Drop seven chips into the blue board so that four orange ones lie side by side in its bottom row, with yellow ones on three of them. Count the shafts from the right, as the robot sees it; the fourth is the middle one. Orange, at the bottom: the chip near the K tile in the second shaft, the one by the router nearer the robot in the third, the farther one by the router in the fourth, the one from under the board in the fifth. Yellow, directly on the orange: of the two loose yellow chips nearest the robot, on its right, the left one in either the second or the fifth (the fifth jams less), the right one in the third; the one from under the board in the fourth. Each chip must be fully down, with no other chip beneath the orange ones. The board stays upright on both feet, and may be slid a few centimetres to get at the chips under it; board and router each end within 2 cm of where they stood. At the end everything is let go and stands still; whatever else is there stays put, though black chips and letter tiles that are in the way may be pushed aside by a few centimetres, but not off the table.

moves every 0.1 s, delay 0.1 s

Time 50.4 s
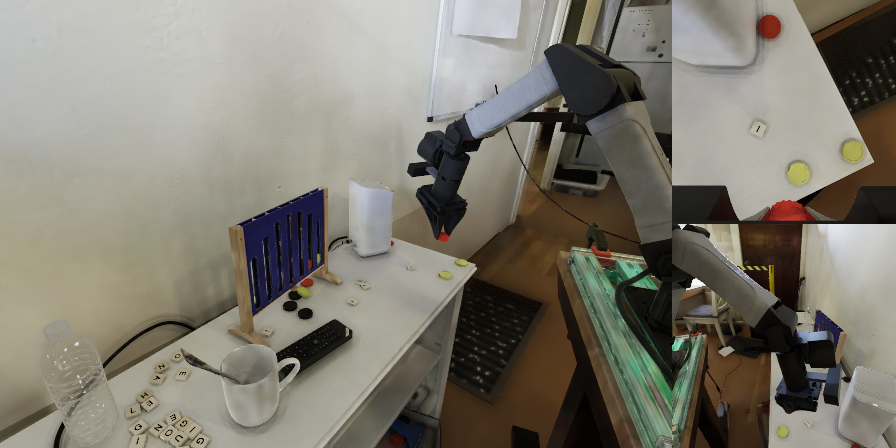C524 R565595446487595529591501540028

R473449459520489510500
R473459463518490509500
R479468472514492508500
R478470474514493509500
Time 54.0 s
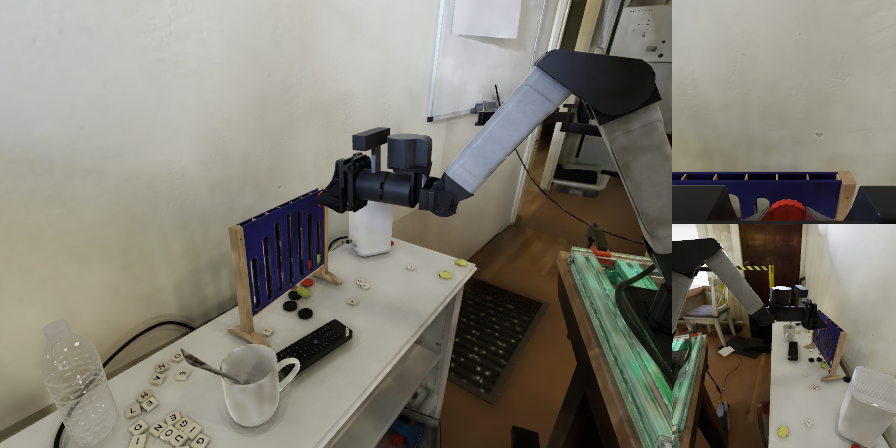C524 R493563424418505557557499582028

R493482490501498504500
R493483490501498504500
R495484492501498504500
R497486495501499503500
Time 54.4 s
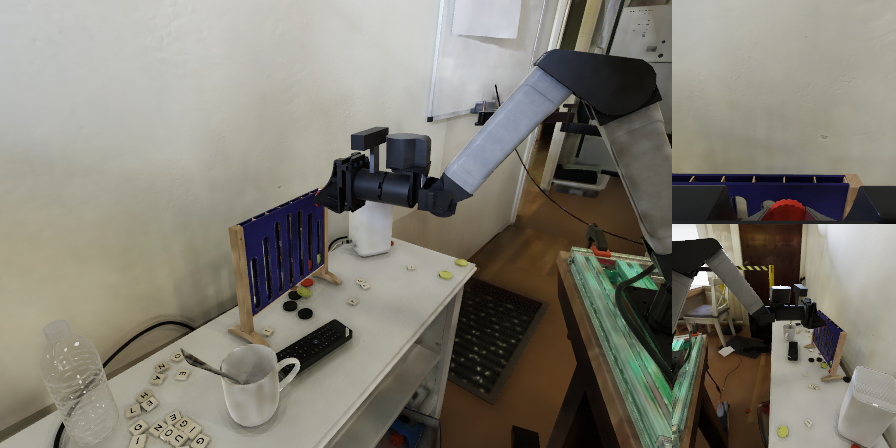C524 R492562422417504556556499583028

R499487499
R500487500
R500488500
R500489500
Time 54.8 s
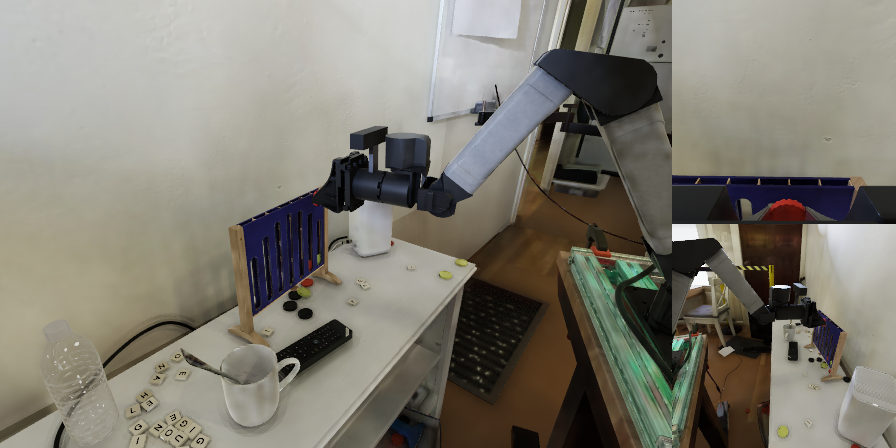C524 R491562421417503555555500584028

R500491500
R500494500
R500498500
hold
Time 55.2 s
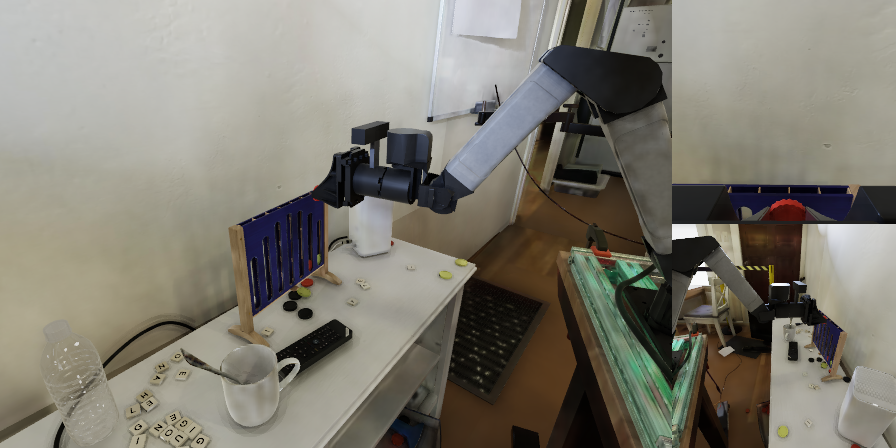C524 R491559421417501555555500584028

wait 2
R496498501
R491496502
R485496504
R483501504
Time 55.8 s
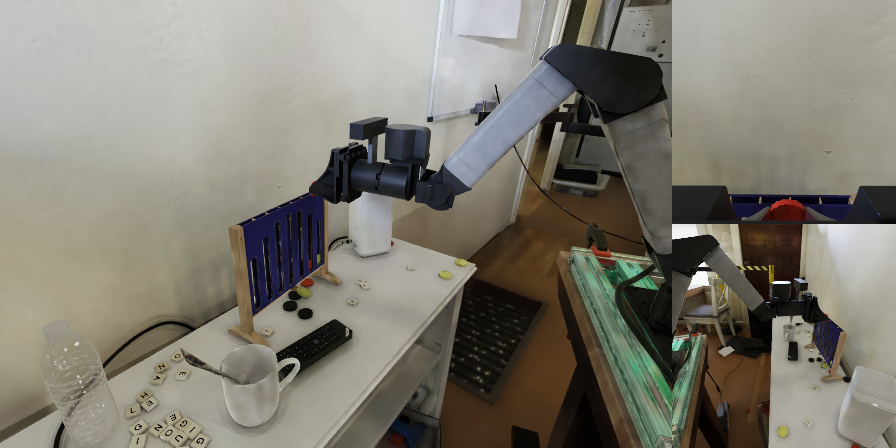C524 R489556422416499555555500584028

R488510503
R489522503498501496500
R489532504497501494500
R489535504497501494500
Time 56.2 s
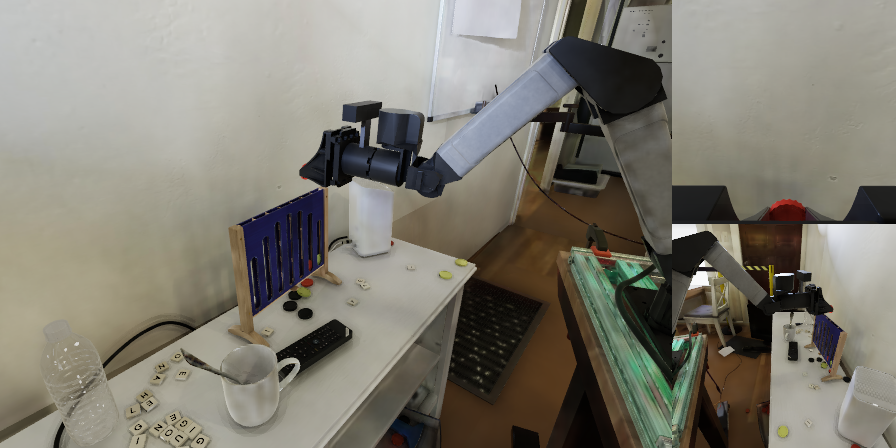C524 R485548423417494555555501584028

R492534503497500494500
R493533502497500494500
R492533503497500494500
R491533503497500495500
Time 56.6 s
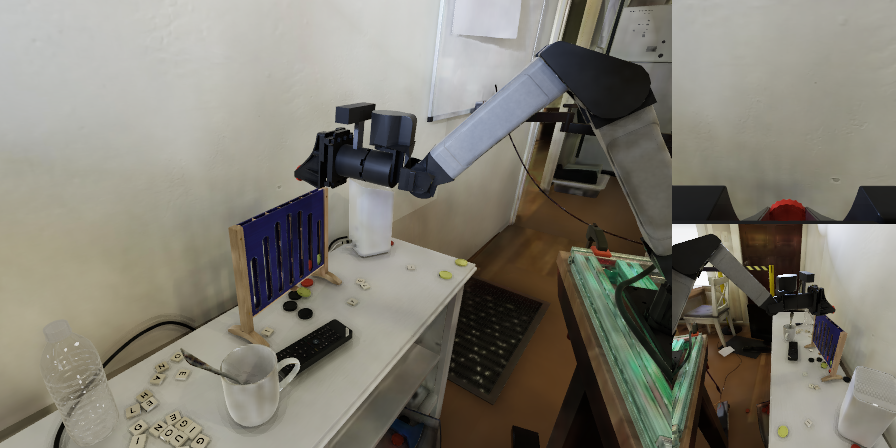C524 R482549424417495555555501583028

R492535502497500494500
R493536501497500494500
R495534501497500494500
R496533501497500494500
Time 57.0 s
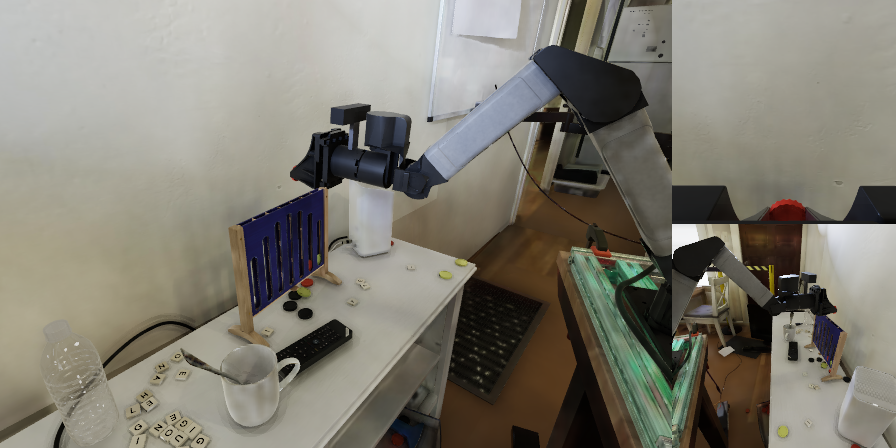C524 R480550425417494555555501583028

R497533501497500494500
R498533501497500494500
R498534500497500494500
R498534500497500494500
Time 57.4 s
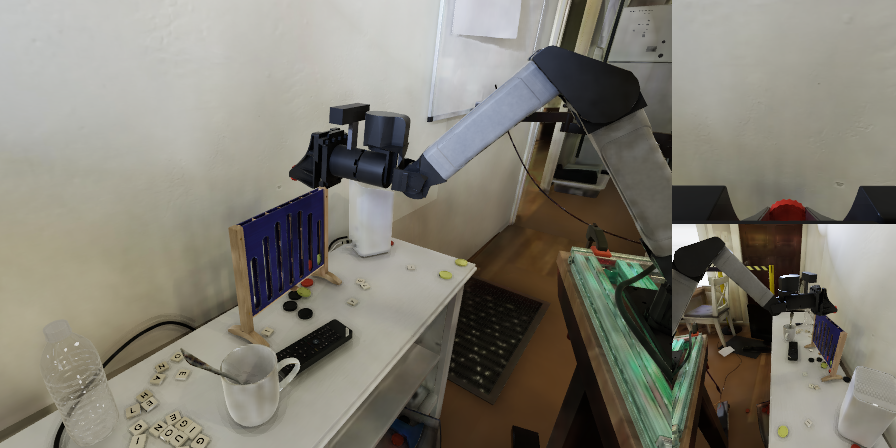C524 R480550425417494555555501583028

R499530500498500495500
R500518500498500497500
R500505500
hold
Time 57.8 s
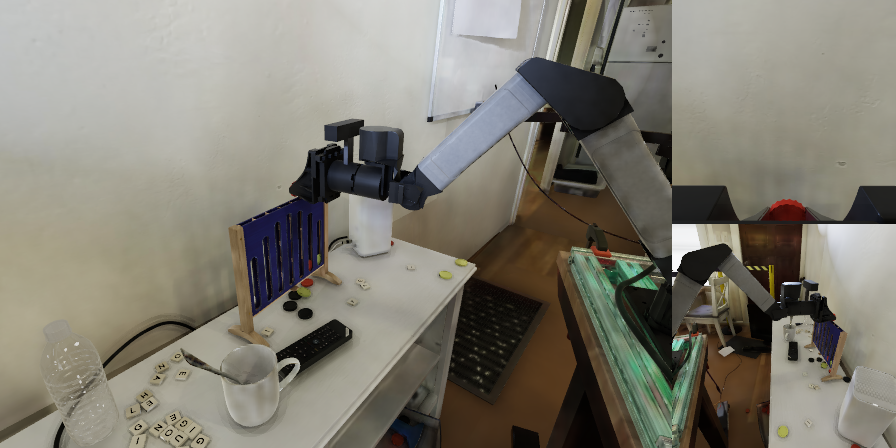C524 R479558425417500555555500583028

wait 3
R501501500
R500503500
R500506500500500499500
R500508500
R500510500
R500511500499500498500
R500510500
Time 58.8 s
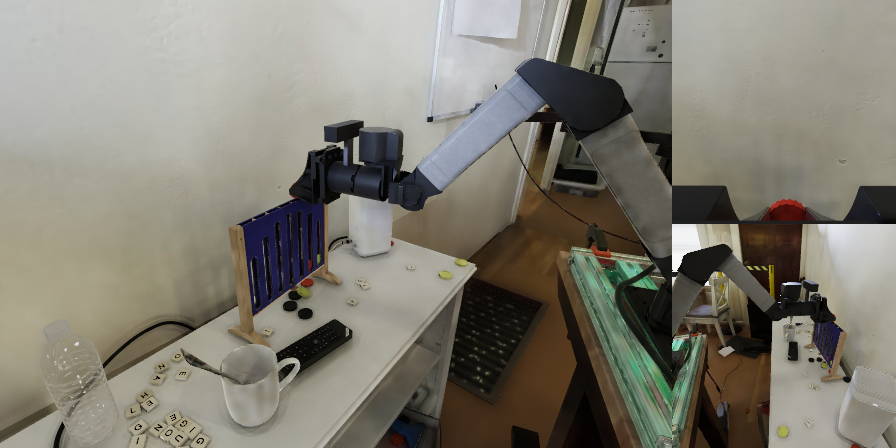C524 R479559425417501555555501583028

R500508500
R500507500
R500507500
R500507500
R500507500
R500506500
R500503500
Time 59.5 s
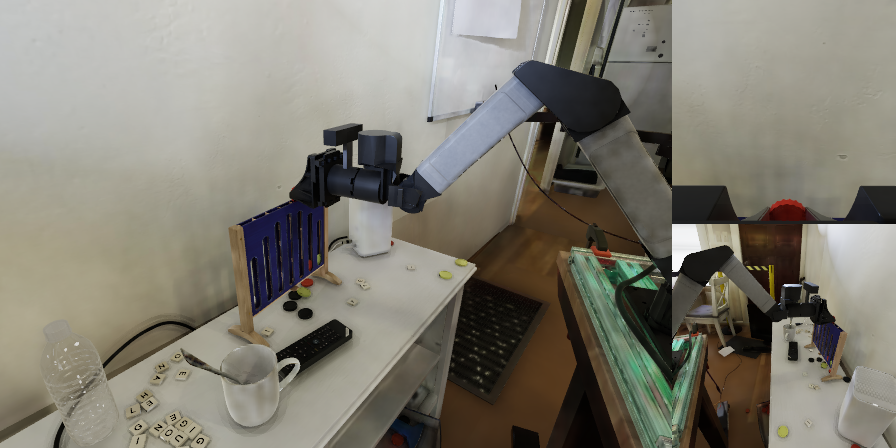C524 R479561425417502555555501583028

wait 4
R499499501
hold
R498499501
R498499501
R498499501
R498498501
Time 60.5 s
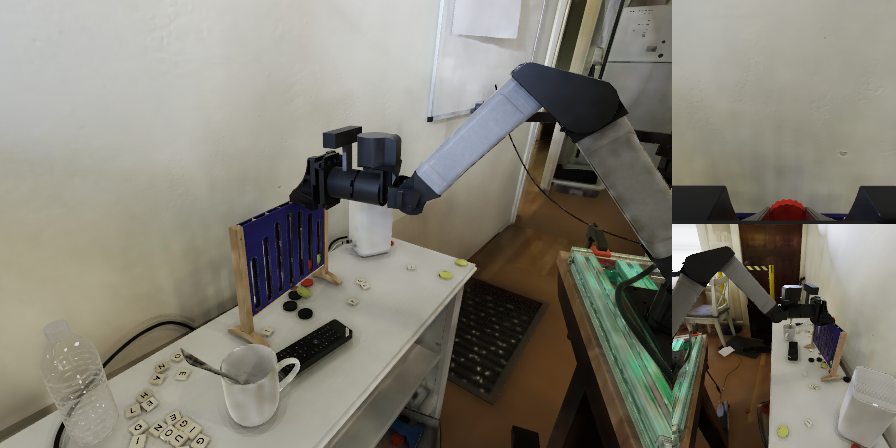C524 R479562425417503555555500583028

R498497501
R499497501
R499498501
hold
